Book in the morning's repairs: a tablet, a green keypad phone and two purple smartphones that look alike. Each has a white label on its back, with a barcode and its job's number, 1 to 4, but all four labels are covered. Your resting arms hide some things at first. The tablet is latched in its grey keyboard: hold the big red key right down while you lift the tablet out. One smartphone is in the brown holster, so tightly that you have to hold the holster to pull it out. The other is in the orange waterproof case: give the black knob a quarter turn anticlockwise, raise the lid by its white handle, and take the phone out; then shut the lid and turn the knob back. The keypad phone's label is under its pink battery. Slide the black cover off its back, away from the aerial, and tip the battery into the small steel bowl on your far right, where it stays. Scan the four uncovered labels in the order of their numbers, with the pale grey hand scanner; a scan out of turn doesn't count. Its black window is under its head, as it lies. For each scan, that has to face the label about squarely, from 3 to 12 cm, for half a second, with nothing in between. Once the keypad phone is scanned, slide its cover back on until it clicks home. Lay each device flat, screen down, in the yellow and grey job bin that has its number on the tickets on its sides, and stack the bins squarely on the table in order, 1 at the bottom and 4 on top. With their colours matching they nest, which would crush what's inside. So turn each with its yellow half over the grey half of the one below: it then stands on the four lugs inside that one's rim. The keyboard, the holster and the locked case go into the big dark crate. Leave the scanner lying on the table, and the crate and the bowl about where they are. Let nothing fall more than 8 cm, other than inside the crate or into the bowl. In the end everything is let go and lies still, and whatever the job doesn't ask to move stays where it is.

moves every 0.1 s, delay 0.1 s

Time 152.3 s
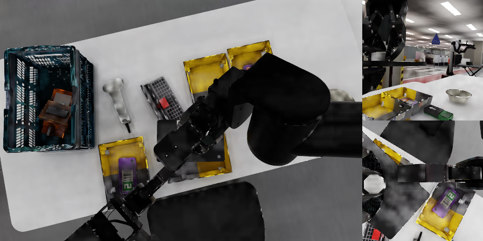C583 R504658256482595477429504571030e594579247 L500659248572504570501600493029e412602151

L495504502
L497502501
L498502500
L499501500
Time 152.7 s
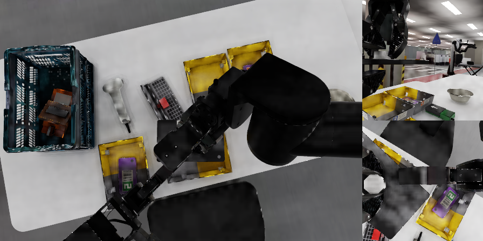C583 R504658256482595477429504571030e594579247 L499659248571505570501600493034e412601151

L491501492
L485500486
L485500484
L493499491
R501497500 L494500492
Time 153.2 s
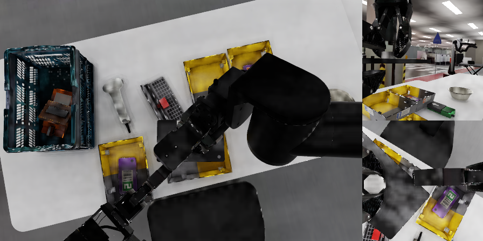C583 R504658256482595477429504571030e594579247 L494659244571505570500600493034e410598148

R501494501 L494499492
R501493502 L493500492
R501493503 L495499493
R502494502 L495499493
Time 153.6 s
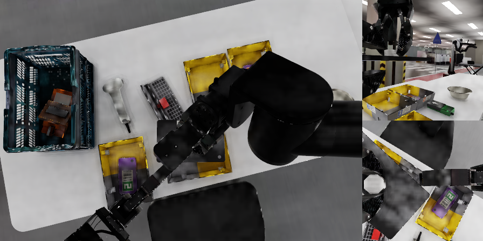C583 R504657256482595476429504571030e594578247 L492659241571505570500600493034e409597147

R502495502 L496499493
R502495502 L496500494
R501495502 L496500495
R501496502 L498500497
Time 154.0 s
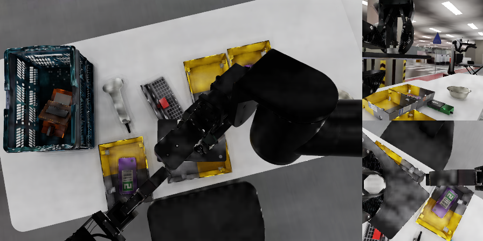C583 R504656256482595476429504571030e595578247 L490659239571505570500600493034e408595146

R501497502
R501498501
R500498501
R500498501
hold
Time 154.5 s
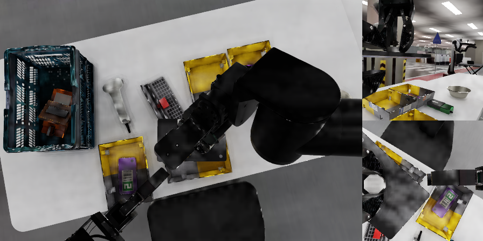C583 R504655257482595476429504571030e595577247 L489659239571505570500600493035e408595145

hold
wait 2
R502515497501499500490 L488506498498498502500
R504529493501497500490 L476511496496495503500
R507538489500496499490 L471514496495494503500
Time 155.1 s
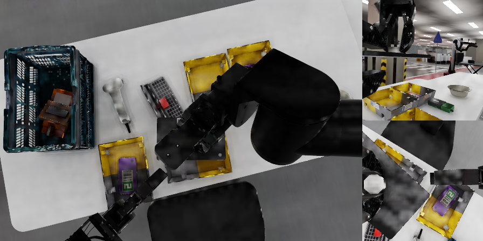C583 R504657257481596478428502570030e595578247 L486660238570507572499600491035e407594144

R508538490500496499490 L472514495495495503500
R507538491501496500490 L471515495496495504500
R507540489501496500490 L470515495496495504500
R505526492 L482510497497497502500
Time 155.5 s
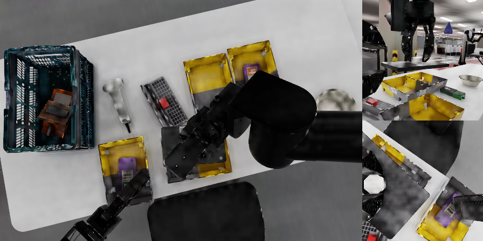C583 R506671253482596478424501565030e595584245 L475666236564514576496599485035e406590141

R505525492500498499490 L481509498497497502500
R503530493501497500490 L476512497496496502500
R506536489500496499490 L472514496496495503500
R505526492 L481509497497496502500
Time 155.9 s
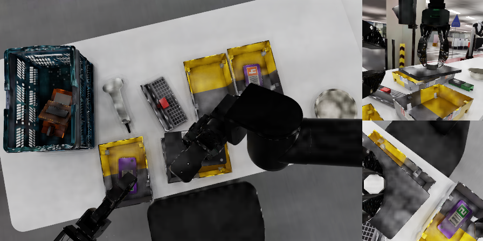C583 R508682251483596479422500563030e595588243 L466670235559520578494598480035e405588140

R503520494500498500490 L485507498498497502500
R502519495 L485507498498497502500
R503519493500498499490 L485508498498497502500
R502516494 L488507499
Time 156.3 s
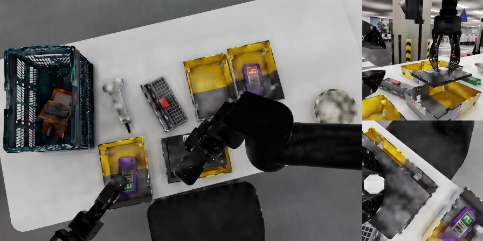C583 R509690249484596478420500561030e594592242 L460673234555524580492597477035e404586139

R501513496501498500490e499510495 L490505499498498501500
R502511497e501509495 L492504500
R501510495 L494503499
R502509498 L493504499499499501500
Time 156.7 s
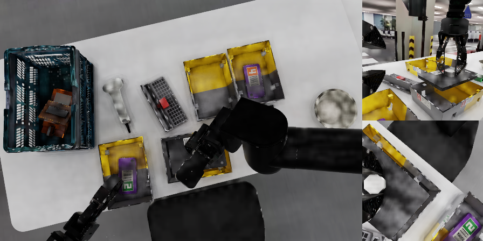C583 R510694248485597479419500559030e594594240 L457674233554526580492596475035e404586138

R501509497 L493504500
R501509496500498500490 L493503500499498501500
R501506497 L496502500
R500504498
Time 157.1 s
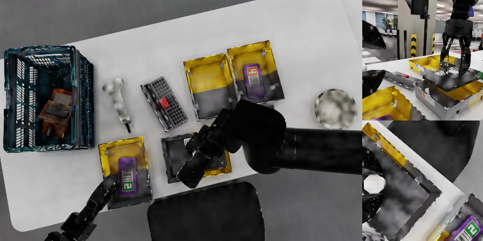C583 R510696247485597479419500558030e594595240 L454675233552527581491596474035e404586138

R500503499
R500502498
R500502498
R500502498
R500502498
hold
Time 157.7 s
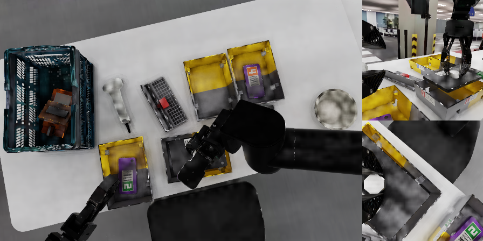C583 R511697247485597479418500558030e593596240 L454676233552527581491596473035e404585138

hold
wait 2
R498509499501501500490
R496517497
R498514496501500499490
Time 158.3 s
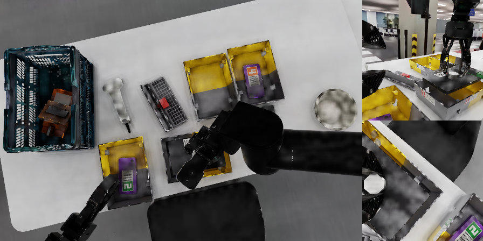C583 R510699247484597480419499558030e593596239 L454676233552527581491596473035e404585138

R500512499
R500512501
R502513500
R501508500
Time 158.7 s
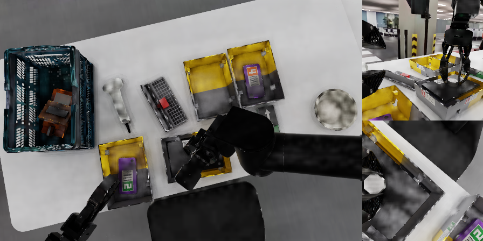C583 R509704246485597481419499558030e590599238 L454676233552527581491596473035e404585138

R501506500
R500506500
R501508500
R500508500
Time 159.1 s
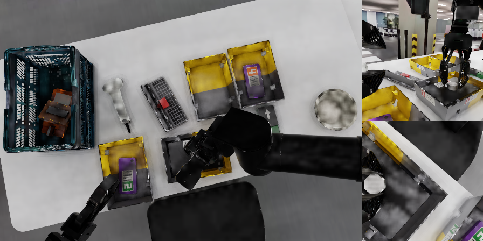C583 R509707246485597481419499558030e589600237 L454676233552527581491596473035e404585138

R501508500
R501506500
R501503500
hold
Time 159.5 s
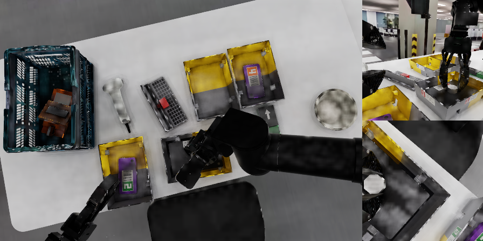C583 R510710246485597481419499558030e588601237 L454676233552527581491596473035e404585138

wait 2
R500503501
R500506501
R500505500
R501505500
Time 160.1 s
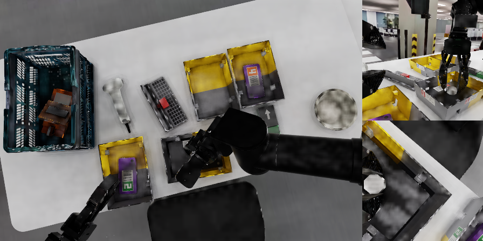C583 R509711246485597481419499558030e587602236 L454676233552527581491596473035e404585138

R500506500
R501504500500500500514
R500502499500500500514
R501501500500500500512
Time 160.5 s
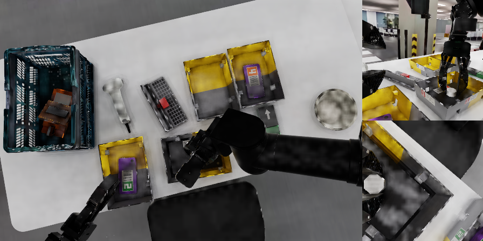C583 R509713246485597481419499558034e587602236 L454676233552527581491596473035e404585138

R501500500500500500505
hold
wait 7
R500485500 L505503506499500505500
R500470500 L509506512498500511500
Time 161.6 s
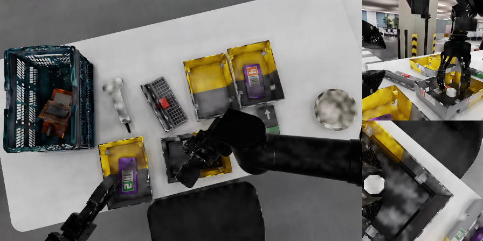C583 R510712246485597481419499558042e588602236 L454676233551529581490596472035e404586138

R498462501 L513504516498500512500
R506467503504497500500 L515504520498499515500
R517472503508494499500 L517506522497499517500
R528483502511491497500 L520504523497500517500
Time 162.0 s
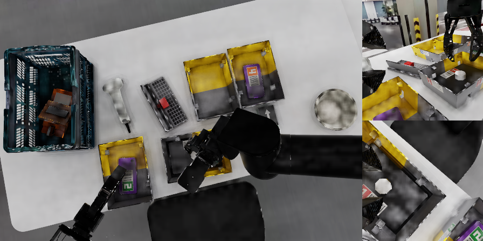C583 R512700247486598485417497556042e594596239 L458681239542544580470589467035e405587139

R534492502513490497500 L519505523498500517500
R525498499508493498500 L514502516499499510500
R522499499508493498500 L514504515498499511500
R525498503513491497500 L513508519497499517500
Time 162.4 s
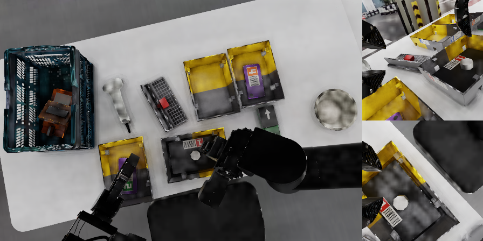C583 R523697248490600499411492545042e603591240 L464684247530555578452579463035e407593144

R533500501514490496500 L521506524498500517493
R535500499513489496500 L519508523497500518493
R537500500514489496500e524496492 L517509524497499519490
R537500500514489496500e525497490 L518509525497499518493
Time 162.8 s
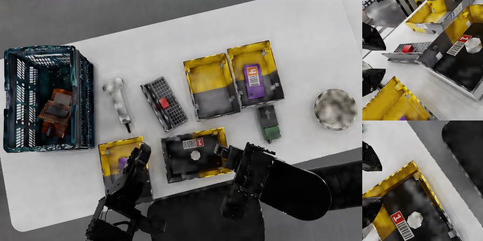C583 R535696250493598519405488529042e611588239 L471688255513565575433561458029e413602153

R538503497513490496508 L517509524496499518495
R538503497513490496508 L516509523497499519500
R539502499513490495513 L516509524497500519500e533521532
R539502500513490495510 L517511523496500519500
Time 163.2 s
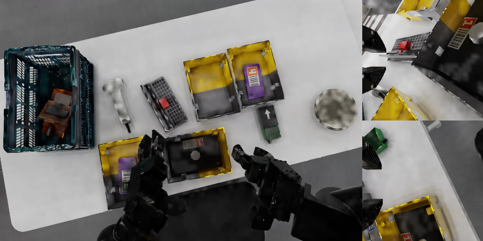C583 R549696252493592539401488511049e620587235 L478692264493570571420538454023e424611166

R537503500513490496513 L507504516498499511500
R536503500513490495510 L502500508500500503500
R535507500512491495510 L496501501
R532509500510493496507
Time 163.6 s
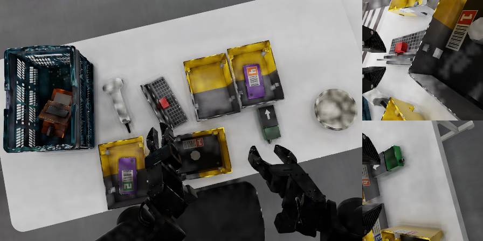C583 R562695253489582556401492493063e626586231 L481694269484571569416526453023e432615173

R528509500508495497500e512507487
R517506499505497498500e508505490
R513507499504498498500
R510507502505497498500
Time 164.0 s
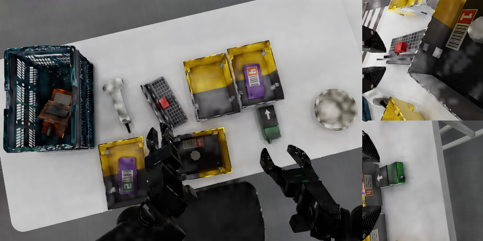C583 R570698253487576564401496485068e630588227 L481694269483571568416526453023e432615173

R512509500504497498500
R509507500503498498500
R508506500503498499500
R506506500503498499500
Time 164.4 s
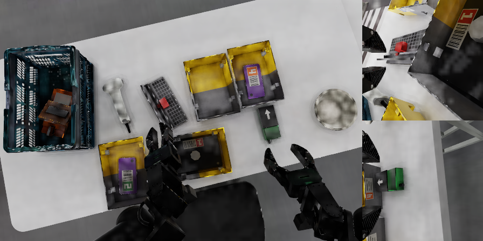C583 R574700254486572567402498482068e630590226 L481694269483571569416526453023e432615173

R507507499503498498500
R507506500503497499500
R505504500
R504502500
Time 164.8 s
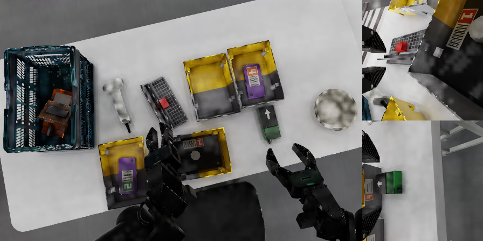C583 R576702254484570570402500478068e630592225 L481694269483571569416526453023e432615173

hold
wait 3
R498511510 L498511509
R496520518 L497520517
R493517519 L497519516
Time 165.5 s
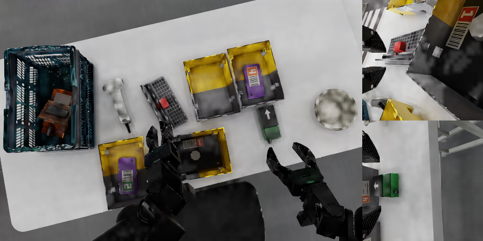C583 R577705256485570570402500478068e629593225 L480697271484571569415526453023e433616174

R494514516 L497514514
R496513513500499500500 L498512512
R496511511 L498510510
R497509508 L499508508500499500500
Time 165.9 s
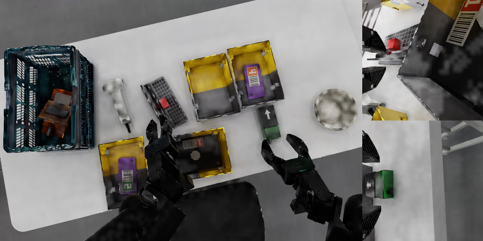C583 R575711262484570570403500477068e625596226 L479703276484571569416526453023e438617177

R496507507 L499506506
R497504504 L500504504
R498504504 L500504504
R498505504 L500504505
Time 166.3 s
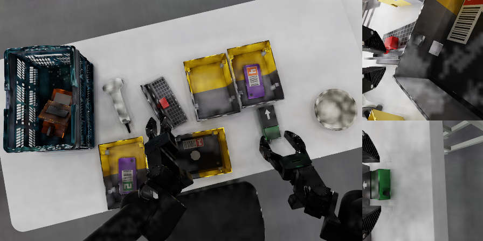C583 R574713264484570570403500477068e623598226 L479706278483571569416526453023e440618178

R497505506 L500504506
R496505506 L499504506
R497504504 L500503504
R498502501500499500460 L501501502500499500478
